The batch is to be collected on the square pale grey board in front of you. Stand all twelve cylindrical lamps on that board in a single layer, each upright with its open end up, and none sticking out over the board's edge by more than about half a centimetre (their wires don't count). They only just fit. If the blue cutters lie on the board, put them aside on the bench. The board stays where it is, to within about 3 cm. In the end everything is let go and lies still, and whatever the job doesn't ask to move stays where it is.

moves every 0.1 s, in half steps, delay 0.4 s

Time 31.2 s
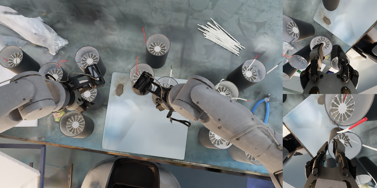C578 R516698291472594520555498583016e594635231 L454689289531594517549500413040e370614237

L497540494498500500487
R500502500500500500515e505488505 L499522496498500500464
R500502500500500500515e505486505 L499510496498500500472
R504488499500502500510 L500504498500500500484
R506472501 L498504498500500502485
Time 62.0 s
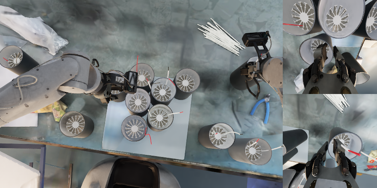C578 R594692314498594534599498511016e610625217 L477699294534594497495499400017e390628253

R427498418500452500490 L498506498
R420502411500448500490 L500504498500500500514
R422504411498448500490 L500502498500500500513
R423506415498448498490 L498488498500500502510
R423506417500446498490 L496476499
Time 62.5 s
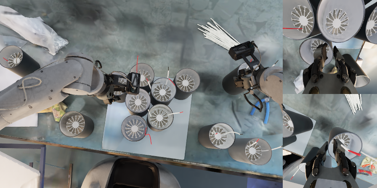C578 R583689304488594533591498541016e614623211 L479701294534594498495499400017e391629254

R422504419500448500490e503512481 L496442499
R420504424498450500490e498516490 L494416499
R425506437498454500490 L477412486502504500510
R425508449498456500490 L460422471502506500510
R433516468498464500490 L428452442500508502507
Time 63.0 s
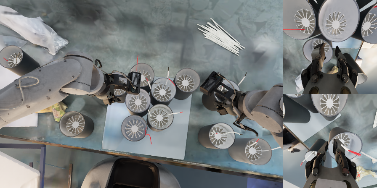C578 R564689285474594524563497578016e617621204 L479696293534594498495499400030e390628253

R437522479500468500490 L408470424500510502500
R446530492500480500490 L393498408498510502500
R449538500498490502490 L392514404498508502500
R464534501 L395534410496508503500
R475528499 L402544415496510503500
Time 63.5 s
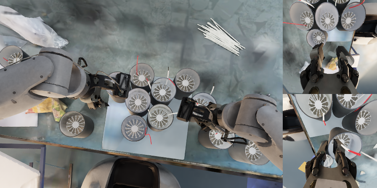C578 R547690274468594513530497595016e615625205 L470678285535594497490500401040e380617248

R487516498 L419548430497508505500
R493508495 L435548439497508505500
R495504497 L460538459496506503500
R495504497 L472528471494504503500
R495504497 L485514485
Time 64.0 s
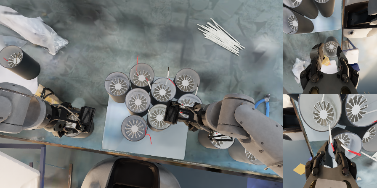C578 R538697274466594511524497597016e611630211 L446682265535594494480501402040e363604224

R497504496 L490508492
R497504496 L493506495
R497502496 L493506497
L495506497
L495506495
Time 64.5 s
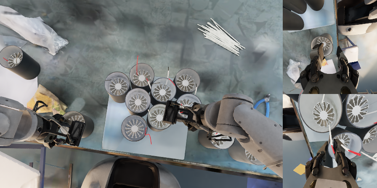C578 R538697274466594511524497597016e611630211 L440688258533594492476500403040e361598218

L495506495
L495506495
L495506497
L495506497
L495504497
L495504497
L497502496
L498502498
L498502498
L498502498
L498502498
L498502498
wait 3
R493506503498500498490 L498520498
R485510505 L496538499
R489510504 L497554496
R498508502 L499560496
R504506501500502498507 L501550496500500498487
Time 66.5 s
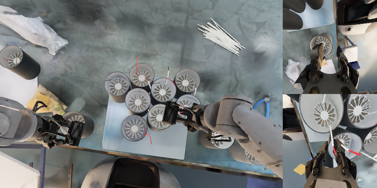C578 R537698274466594510524498597016e611630211 L439689258533594491476499403040e361599218

R502504502 L501536496500500498487
R502502502500500498515 L500518498500500500465
R502502502500500500514 L500506498498500500472
R504488501500500500510 L500500500500500500484
R506474499 L500500500500500500484
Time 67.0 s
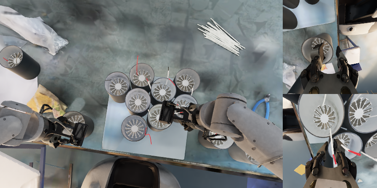C578 R535699274467594509524499597016e609632213 L438701258533594492476500403032e362603221

R508442500 L500500500500500500484
R510418500
R527420491502502498510
R544434475502502498510 L500498500
R578462449502504498507 L500490500
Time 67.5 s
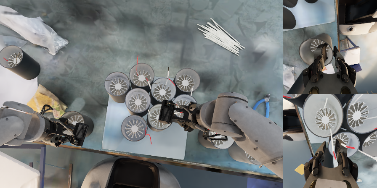C578 R534695274466594509523499597030e610630212 L438703258533594491476499403017e362604221

R603480430e553438382 L500482500
R611510418499506496500 L505466503
R609528418497506496500 L505454507
R589540430497506496500 L505456507
R573542443497506496500 L503464507
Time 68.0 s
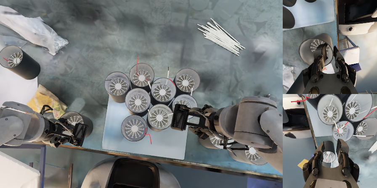C578 R543679267465593510523498597040e616621203 L438702257533594490476498403017e362603221

R545534461 L503478506
R532526474496504499500 L503490507
R516514487 L503494506
R513508491 L505494503
R507504495 L505496505
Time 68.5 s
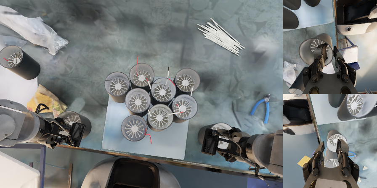C578 R563685252466593513526496596040e622609179 L438694257533594490476498403017e361600219

R507504497 L505496505
R506504497 L505494505
R506504497 L503494506
R506504497 L503496506
R506504497 L503496506
R506504497 L503496506
R506504497 L503496506
R504502497 L503496506
L503496504
L502496502
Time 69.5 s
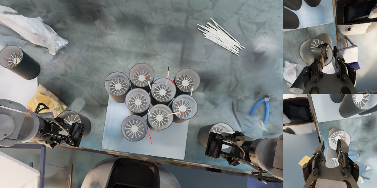C578 R565687250466593512527497596040e622607176 L438694257533594490476498403017e361600219

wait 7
R500518498 L515496505
R502536498 L529494511500496500490
R500552498 L569488521502494498490
R498558498 L597486528500494500490
R495548497498500500487 L622494534500498498490
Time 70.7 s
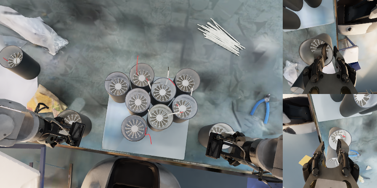C578 R566688249467594512527498596040e622608176 L438693257533594491476499403017e362601220

R494534499498500500487 L628506539502498498490
R494516503500500502465 L604524531
R496506503502500502472 L577538520
R498502500502500500485 L541540513e536550520
R498502500500500500485 L523530506e523538506
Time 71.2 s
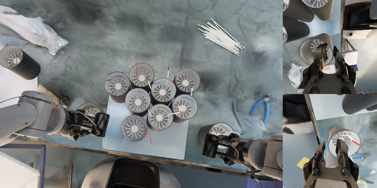C578 R567699249468594511528498596032e622610179 L458692264532594493482499402017e368614233

R498500500500500500485 L510516500
L504506501
hold
R498498500
R498490500
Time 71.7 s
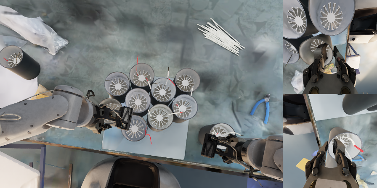C578 R566701249467594511527498596016e622611179 L472699268533594493482499402017e379627243

R498482500
R497466505
R498452509
R498454511
R498462511
R498478509
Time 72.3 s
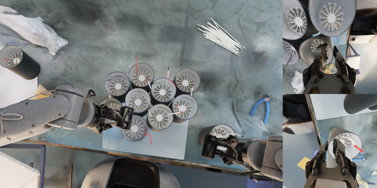C578 R566699247467594510528500596016e622610179 L473699269533594493482499402017e379628243

R498488509
R499492506
R499492506
R497492507
R497492507
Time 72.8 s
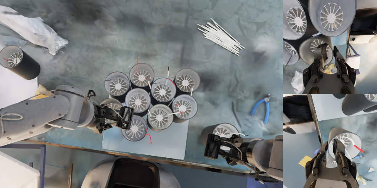C578 R566692248467594510528499596016e622608177 L473699269533594493482499402017e380628243

R497494507
R497494507
R486490503502490502490 L506506501498498500490
R477486496502478502490 L513512502
R445482488504466501490 L510512500
R419482483504462501490 L504510497
R389484474503454504490 L500506498498500500506
R377488473503452504490 L501504496
R367490476503452504490 L501502496500500498514
R368490480503452504490 L501502496500500498514
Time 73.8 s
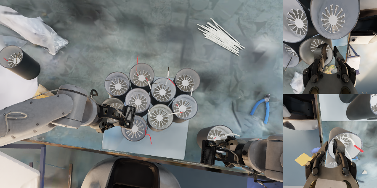C578 R560691245467594505512499599016e622611181 L474701269533594493483499401017e381630244

R385500493503460506490 L499488496498500500510
R398510501501466506490 L497474496
R427524510500478502490 L496440501500498500500
R439528512502488502490 L494414501500496500500
R459526508 L479412516502486500510
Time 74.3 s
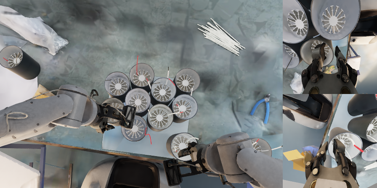C578 R532690239467594492473499596016e617624200 L475701269534594493483499401029e381629244

R470520504 L463422529502476502510
R484508503e495490517 L426446551502466502507
R490500502e503478516 L405462567502462502500
R497494507 L388486576500454502500
R500494508 L387496579500450500500
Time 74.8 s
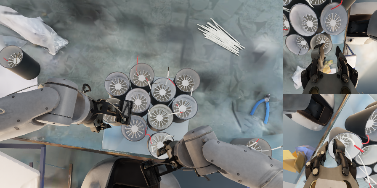C578 R518697241468594488461498592016e608634214 L472684271534594494490498401036e377622243

R497494505 L382504575498446502500
R497494505 L382506575498446502500
R497494505e502484510 L384506575498444500500
R497494505e502482510 L382504575498442500500
R497494507 L384504573498442502500
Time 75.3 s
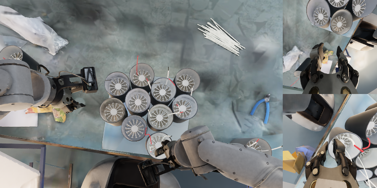C578 R517698240468594487461499592016e607632216 L449676288534594509527499404040e367610233

R497494507 L386506573498442502500
R495494505 L388514572498444500500
R495494505 L386522575498446500500
R494494503 L397534568500450500500e511536516
R494494503e501486508 L406542563500452500500e514544520
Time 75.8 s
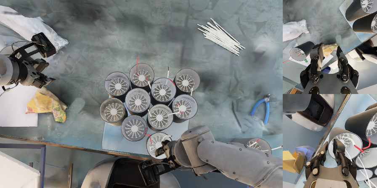C578 R517698240468594487461499592016e608630217 L420677308525594524570499429040e364605227

R494494503e501484508 L425550543498456498500
R497494507 L441546532496460501500
R495494505 L463532519498468500500
R494494503 L478524510498474500500
R495494505 L490514502498486500500
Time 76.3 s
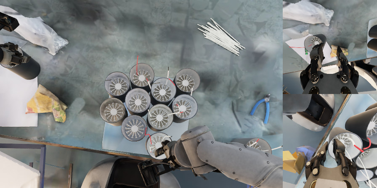C578 R517698240468594487461499592016e608629218 L394683326512594533594500467040e366610229

R495494505 L498510498
R495494505 L497506496
R494494503 L497506496
R494494503 L497504494
R496496503 L497504494
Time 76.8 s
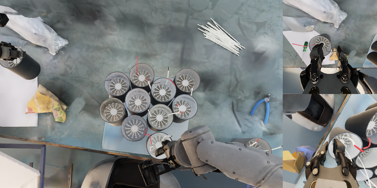C578 R517698240468594487461499592016e608628218 L387688330505594534599499489040e368615232

R496496503 L497504496
R496496503 L497506496
R496496503 L497506496
R496496503 L497506494
R496496503 L497504494
R498496500 L497504496
L497506496
L497506496
L497504494
L495504495
L497504496
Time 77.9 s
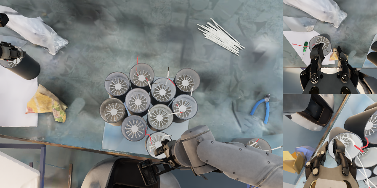C578 R516697241467594488460498592016e608628219 L387688331505594534599499489040e368615233

L497506496
L497506496
L497506494
L497504494
L497504496
L497504496
L497506496
L497506494
R492506501 L495524495
R484512503498500498490 L493542495
R486514503 L494562491
R494514499 L496570491
R500510498498500500507 L496560491498500500488
R501506496 L496544491498500500488
R502504498500500500515 L495524493498500500464
R502504498500500498515e501490506 L497514494496500501471
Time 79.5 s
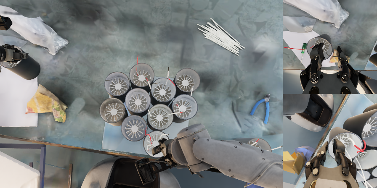C578 R514699242468594488461499592016e606629221 L387695331505594535599499489040e369617233

R501490496500500498510e502484510 L497508494498500500484
R502478498 L497508494498500502485
R504446501 L497508494498500502485
R507422503500504500500 L497506494498500500485
R526416507502514500511 L497506494
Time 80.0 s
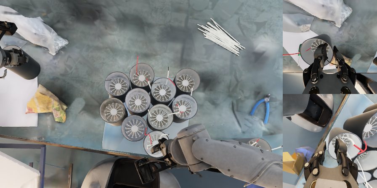C578 R514699241467594487461499592029e606628221 L387702331505594534599499488016e370620234

R546424506504524497511 L497504494
R586446504504534497507 L497496494
R616462502502540500500 L497488494
R636484500500548498500 L497472496
R640496500500550498500 L496456503
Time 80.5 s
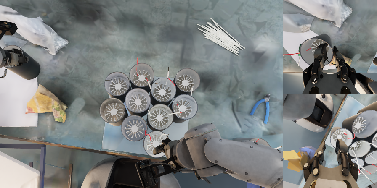C578 R517683241466593488467500594036e610620218 L387702331505594534599499488016e370619234

R644504497500552498500 L497456505
R646508495500556498500 L497464505
R645516491497558496500 L496480503
R645524491497558496500 L497488505
R633538491498554498500 L498494502
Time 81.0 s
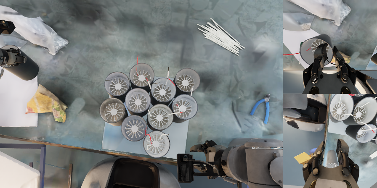C578 R545675241464593503503498600040e622609186 L387697329505594533599499488016e369618233

R624546489496550499500e477456445 L498496502
R597548488496546499500e484462470 L496496503
R581548485495542497500 L496496503
R548536485496534499500 L496496503
R534526487496528499500 L496496503
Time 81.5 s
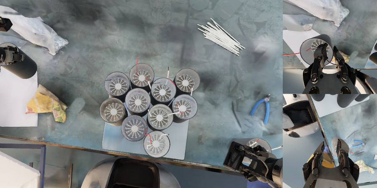C578 R578679241469593520547497588040e617600157 L387694329505594533599499488016e368616233

R515514491496514501500 L496496503
R506510491 L498496500
R503508493
R503508493
R505506493
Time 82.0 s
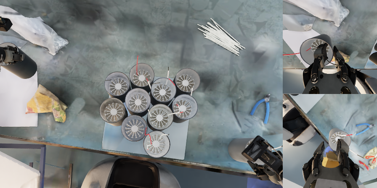C578 R592686239477593528571497570040e615595152 L387694330505594533599499488016e368616233

R505506493
R503506493
R503506493
R503506493
R503506493
R503506493
R503506493
R501504496
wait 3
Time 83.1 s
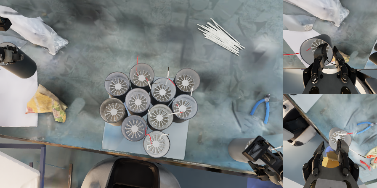C578 R592687239477594527572498569040e615595152 L386693330505594534599499488016e368616232

R502518498 L505498493500508500490
R504536497 L509496484500518500490
R502552498 L523494469500526502490
R502560498 L530494456500530502490
R498548498500500502487 L547496438498536500490
R498534498500500502487 L553496425498540500490
R498516500500500500465 L562500417498544500490
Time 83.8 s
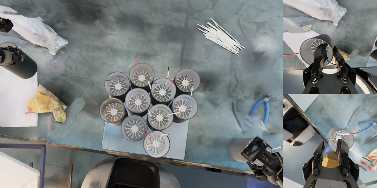C578 R593692238478594527572497569040e616596154 L388692328508594534598499480016e367614231

R500506500500500500471 L561502413498546502490
R500502500500500500484 L561506413498550502490
R500502500500500500485 L559506413498550500490
R500502500500500500485 L557506414498552500490
L555504414498554500490
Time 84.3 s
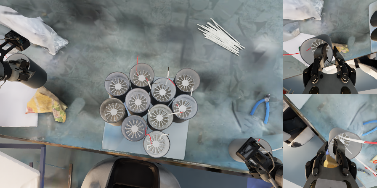C578 R593701238477594527572498569017e618598158 L402690312519594530585499448016e363606223

R500500500 L553504417498556500490
L553504417498556502490
R500490500 L552504419498554502490
R500482500 L554504420498556500490
R501466504 L553504425498556498490
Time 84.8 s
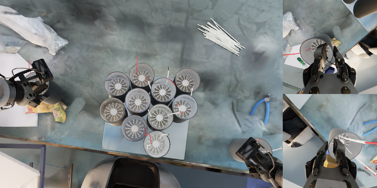C578 R593701238477594527572498569016e618598158 L417690291530594518551500414016e361599218

R500454508 L555502426498554498490
R500456510 L556502428500552498490
R500464508 L558502428500552498490
R500478508 L560504430498550500490
R499488506 L561502433498548500490
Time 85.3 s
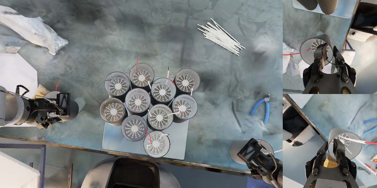C578 R593697237477594525572499569016e617597156 L430691272534594501503500400016e361598218

R499492506 L563500445500546498490
R499494506 L562500452500544498490e522554539
R499494506 L558504464500538498490e525528558
R499494506 L554506473500536498490
R499494506 L542512488500532500490
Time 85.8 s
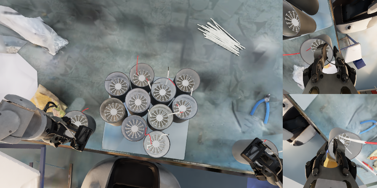C578 R593692237477594526572499569016e616596153 L444691255530594486460499408016e363606223

R499494506 L535518493500526502490
R499494506 L534526496502516502490
R499496504 L537532493500508500490
R498496502 L527530493e527508536
R500498502 L517526495e522500530
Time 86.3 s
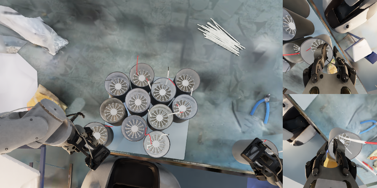C578 R593692237477594526572498569016e616596153 L457693248526594477434499425016e369611237

Re501492506 L506514497
L502506498
L499504496
L500502498
L499502496
